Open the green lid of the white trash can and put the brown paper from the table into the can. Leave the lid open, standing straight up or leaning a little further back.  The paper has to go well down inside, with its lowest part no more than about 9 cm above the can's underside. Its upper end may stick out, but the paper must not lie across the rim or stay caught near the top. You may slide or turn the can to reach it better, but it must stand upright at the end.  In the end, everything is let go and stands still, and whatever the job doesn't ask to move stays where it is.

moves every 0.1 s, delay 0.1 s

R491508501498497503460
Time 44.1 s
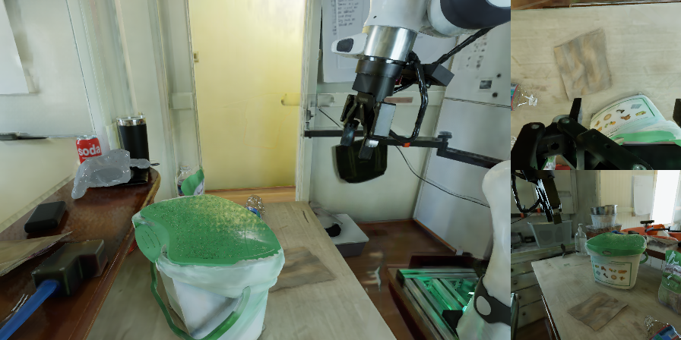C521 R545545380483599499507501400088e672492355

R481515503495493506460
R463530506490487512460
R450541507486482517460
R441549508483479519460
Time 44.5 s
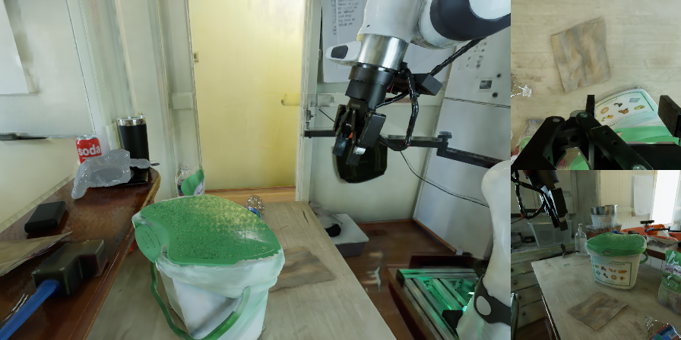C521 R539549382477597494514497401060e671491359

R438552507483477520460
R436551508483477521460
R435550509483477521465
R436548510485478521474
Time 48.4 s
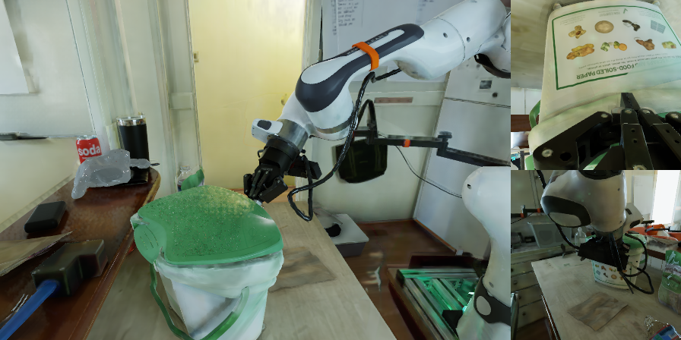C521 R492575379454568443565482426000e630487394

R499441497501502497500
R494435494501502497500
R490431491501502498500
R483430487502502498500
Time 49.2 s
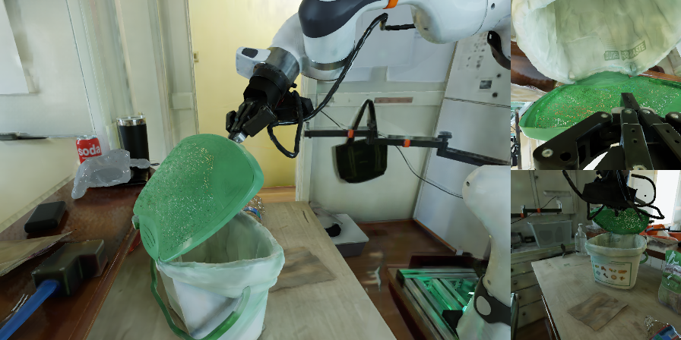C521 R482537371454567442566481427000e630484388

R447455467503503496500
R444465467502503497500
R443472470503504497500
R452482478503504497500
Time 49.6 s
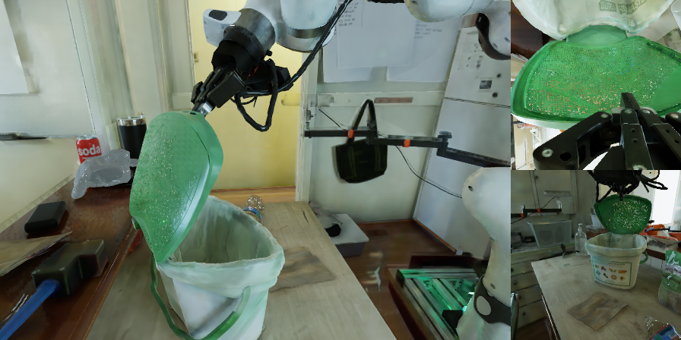C521 R469523359455566440566480428000e617481379

R466488488505504498500
R471489492506504499500
R479492497504503499500
R484495498501503499500e489507519
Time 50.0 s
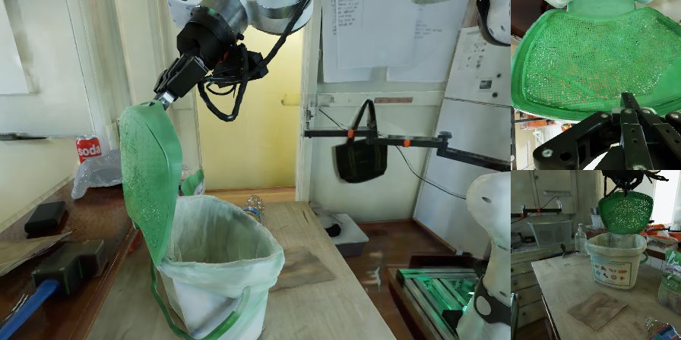C521 R458520352455569443565482426000e605479366

R490502504499503497500
R492505508498503498500
R494506510497504498500
R494505510497504498500
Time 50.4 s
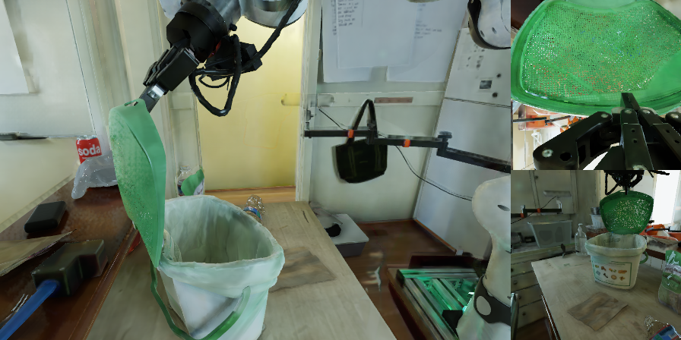C521 R456517350455570444566484427000e603480368

R494505509498504498500
R494505507499504498500e498502508
R495504505499504499500e499502505
R497503504
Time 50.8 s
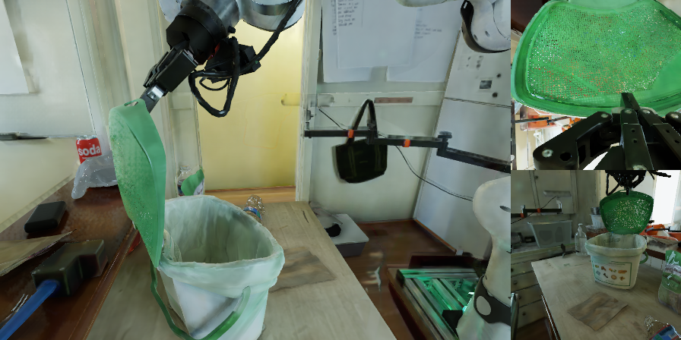C521 R455518351455569444565482426000e603481371

R499502503
R500503500
R501502499
R501502499
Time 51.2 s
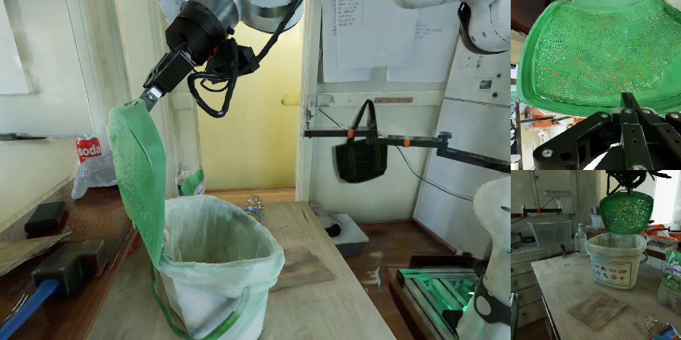C521 R454518352454569444563481425000e602481371

R501502499
R501502501
R501502502
R501502503
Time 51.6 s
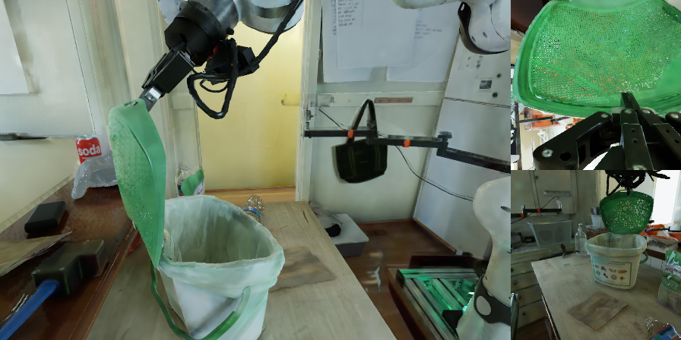C521 R454518351454569444563481425000e602481371

R501501502
hold
hold
hold
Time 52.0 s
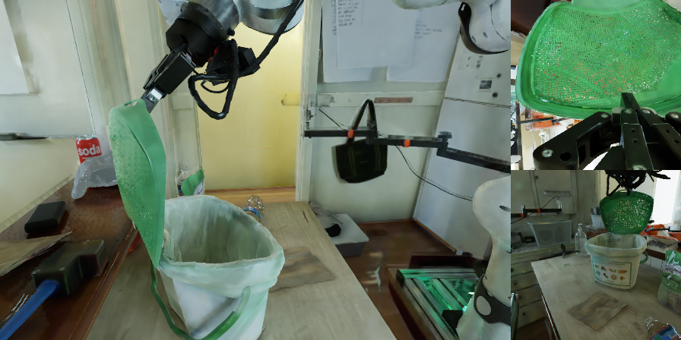C521 R454519352454569444563481424000e603481371

hold
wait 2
R509501512502500499535
R517502523502501498535
R530509533504502495531
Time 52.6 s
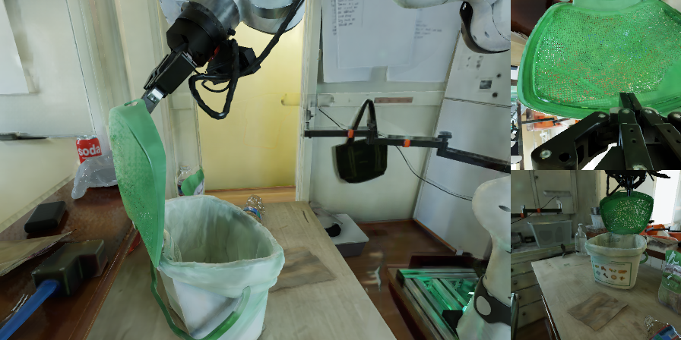C521 R455519353454570445562481424008e603481369

R533509530504501495522
R544517538507503493513
R554530534513506489500
R564538530516508486500
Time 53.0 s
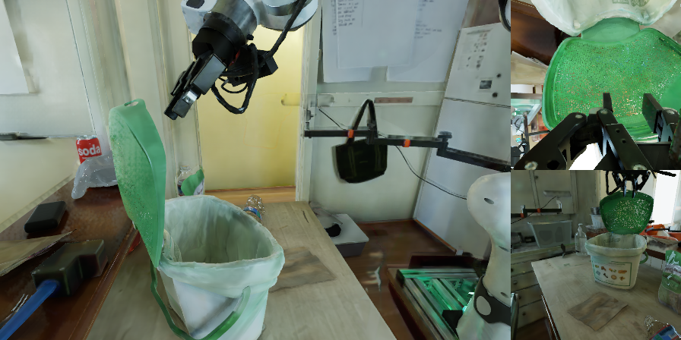C521 R465523365458574447559478422036e604479356

R570543519518509485500
R572546510518509484500
R573550505518509484500
R574552505518509484500
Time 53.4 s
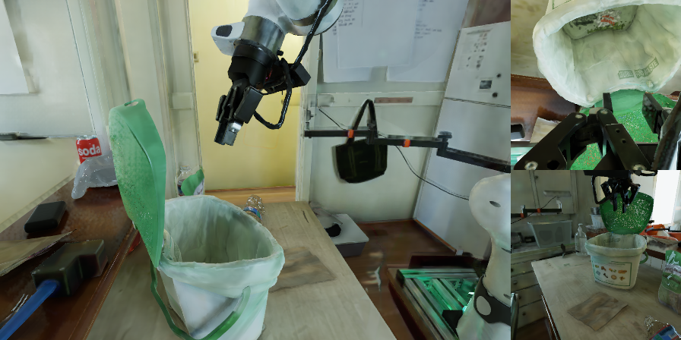C521 R484538374468588464547481414036e605482333

R573557507517509484500
R571561507516508485500
R563565507514507486500e510533442
R555569507513507488500e509532450
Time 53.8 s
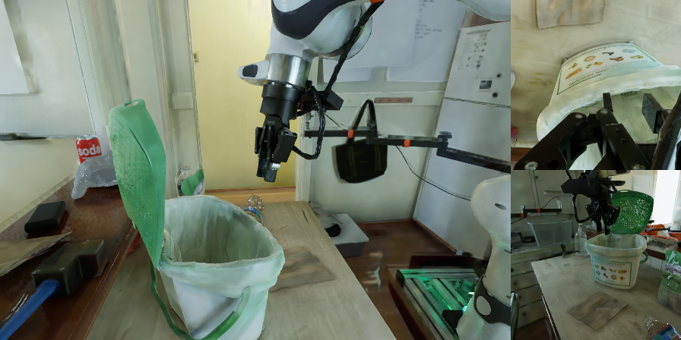C521 R504558376483597481535488407036e607489314

R544574507512505490500
R537578505511504492500
R527581502509503494500
R518582499507502496500
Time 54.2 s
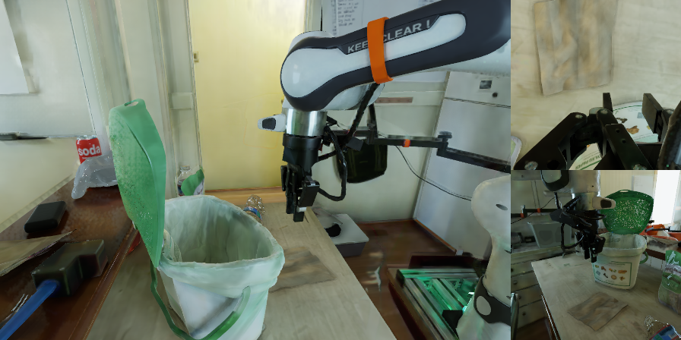C521 R519582380496600493527495404036e607497303

R510576497504501499500
R504570497503501500500e485501505
R499551498
R494535496499500502500
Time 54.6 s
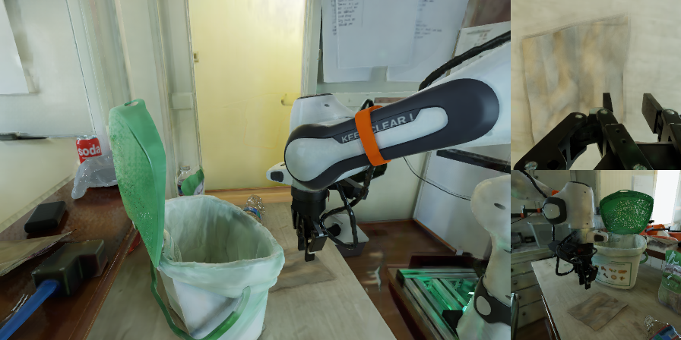C521 R525604381502600501524501403036e604501299

R488516493496500504500
R485505491495499505500
R483499490495499505500
R483498489494499505500
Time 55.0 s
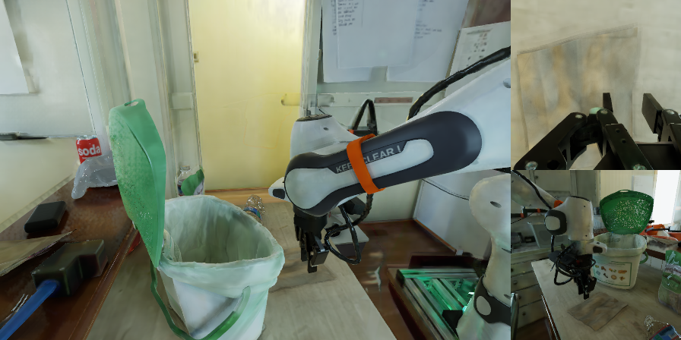C521 R528613383504600505523504403036e601502299

R484498488495499505500
R484497489495499505500
R485497490495498504500
R489497492496498503500
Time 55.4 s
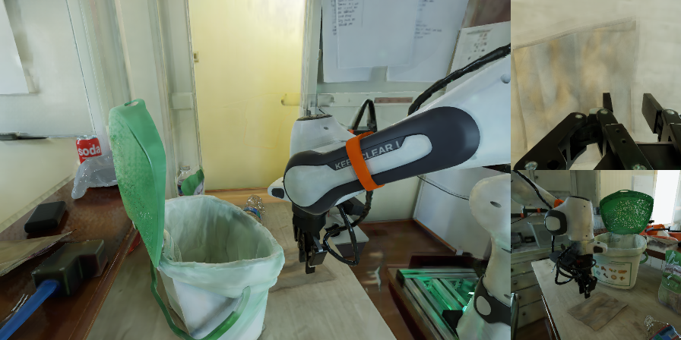C521 R526613381502600503523502403036e601501300

R493498495497499502500
R497499498
hold
R502499502
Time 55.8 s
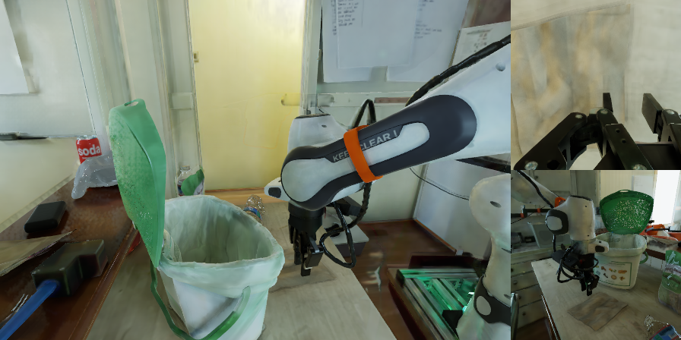C521 R524613379500600499524499403036e601499303

R502499502
R502499502
R502499502
R502499501
R502499501
R502500501
R502500501
R502500500
R502500500
R502500500
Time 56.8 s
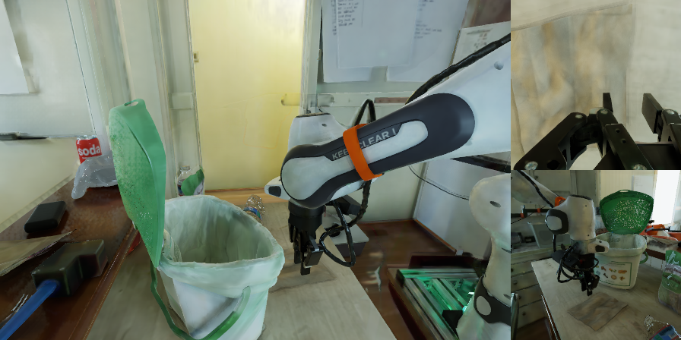C521 R523613380499600500524500403036e601499303

R502500499
R502501499
R502501498
R502501498
